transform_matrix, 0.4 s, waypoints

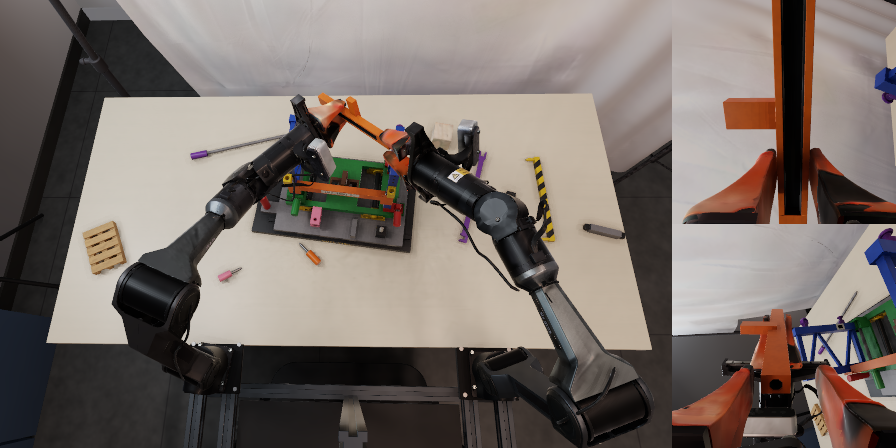R 357 -75 367, 69 62 -36, -26 -26 -93, 48. L 455 15 328, 68 -74 2, -23 -24 -94, 20. Camera 2 -3 980, 33 3 -94, 2 -100 -3
right matrix: 0.674 -0.258 0.692 0.357 -0.738 -0.258 0.623 -0.075 0.018 -0.931 -0.365 0.367; gripper: 0.048
left matrix: -0.699 -0.234 0.676 0.455 -0.633 -0.239 -0.737 0.015 0.334 -0.942 0.020 0.328; gripper: 0.020

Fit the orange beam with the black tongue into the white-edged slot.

right matrix: 0.672 -0.245 0.699 0.358 -0.740 -0.252 0.623 -0.074 0.024 -0.936 -0.351 0.372
left matrix: -0.699 -0.233 0.676 0.454 -0.632 -0.239 -0.737 0.015 0.334 -0.942 0.020 0.328; gripper: 0.000
